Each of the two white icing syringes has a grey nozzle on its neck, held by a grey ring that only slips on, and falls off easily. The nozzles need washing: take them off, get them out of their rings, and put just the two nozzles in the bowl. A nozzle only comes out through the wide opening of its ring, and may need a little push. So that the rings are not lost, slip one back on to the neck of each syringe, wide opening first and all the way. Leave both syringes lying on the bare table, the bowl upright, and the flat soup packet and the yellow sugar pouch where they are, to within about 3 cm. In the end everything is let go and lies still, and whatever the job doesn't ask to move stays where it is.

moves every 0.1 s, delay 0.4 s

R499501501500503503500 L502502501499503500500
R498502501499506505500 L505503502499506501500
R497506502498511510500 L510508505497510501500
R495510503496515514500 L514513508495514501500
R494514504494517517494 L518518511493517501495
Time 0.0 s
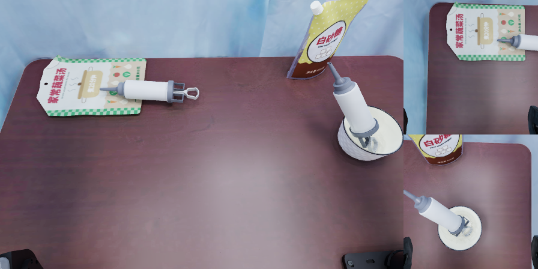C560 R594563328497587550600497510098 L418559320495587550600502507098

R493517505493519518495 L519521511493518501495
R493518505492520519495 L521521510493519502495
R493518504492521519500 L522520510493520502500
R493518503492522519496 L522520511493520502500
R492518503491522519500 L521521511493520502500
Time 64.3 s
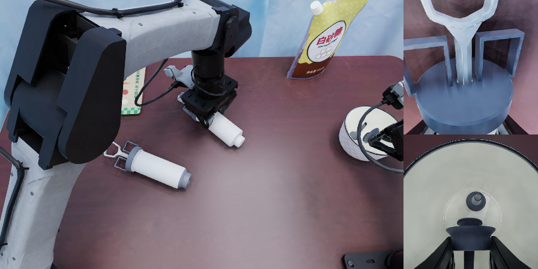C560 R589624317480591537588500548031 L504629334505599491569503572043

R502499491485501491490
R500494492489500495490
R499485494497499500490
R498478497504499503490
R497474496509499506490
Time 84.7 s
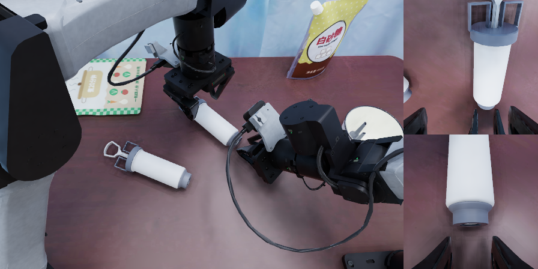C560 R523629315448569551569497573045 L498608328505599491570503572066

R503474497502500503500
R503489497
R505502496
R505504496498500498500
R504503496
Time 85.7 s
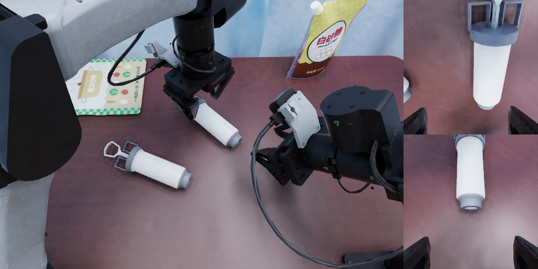C560 R528614310447567552568498573069 L498608328505599491570503572066

hold
hold
hold
hold
hold
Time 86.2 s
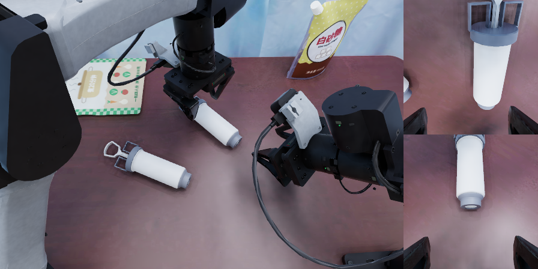C560 R528614309447567552568498573069 L498608328505599491570503572066

hold
hold
hold
hold
hold
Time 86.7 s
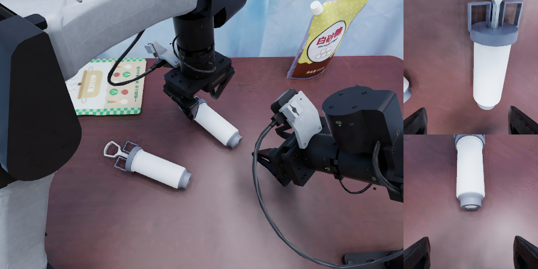C560 R528614309447567552568498573069 L498608328505599491570503572066

done
